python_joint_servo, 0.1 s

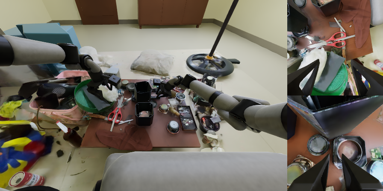R joints -34 20 -36 -71 -12 10 -65, 595 -39 40, 5 58 -81, 100 2 8, 29. L joints -86 57 -92 -85 13 -8 -64, 467 253 181, -6 -16 -99, -94 35 0, 75. Torso joints 21. Base. Camera 66 62 578, 70 0 -72, 0 -100 1
right.servo_j([-0.591, 0.357, -0.623, -1.243, -0.205, 0.176, -1.130])
right.gripper.move(0.029)
left.servo_j([-1.495, 0.996, -1.608, -1.486, 0.230, -0.135, -1.115])
left.gripper.move(0.075)
torso.move(0.021)
base.move(0.000, 0.000, 0.000)

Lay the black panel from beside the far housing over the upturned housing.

right.servo_j([-0.585, 0.335, -0.625, -1.223, -0.224, 0.180, -1.119])
right.gripper.move(0.030)
left.gripper.move(0.076)
